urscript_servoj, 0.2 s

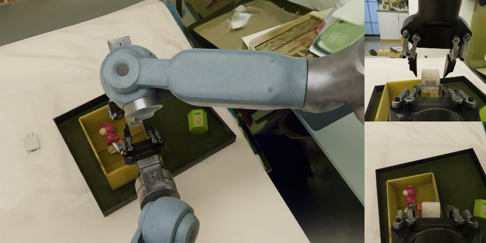R joints -151 -80 113 65 149 -23 70, 671 9 185, 41 -4 -91, -9 -100 0, 55. L joints 31 -73 21 -92 -45 16 -47, 654 11 166, 94 -11 -31, -10 -99 4, 35. Camera 186 104 892, 49 -22 -84, -41 -91 0
servoj([-2.6347, -1.3965, 1.9804, 1.1359, 2.6036, -0.4025, 1.2184]) # right
rq_move(118) # right
servoj([0.5397, -1.2671, 0.3700, -1.6076, -0.7900, 0.2811, -0.8154]) # left
rq_move(168) # left

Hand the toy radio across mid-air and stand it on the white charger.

servoj([-2.6184, -1.3805, 1.9840, 1.1720, 2.6176, -0.4013, 1.2409]) # right
rq_move(117) # right
rq_move(255) # left
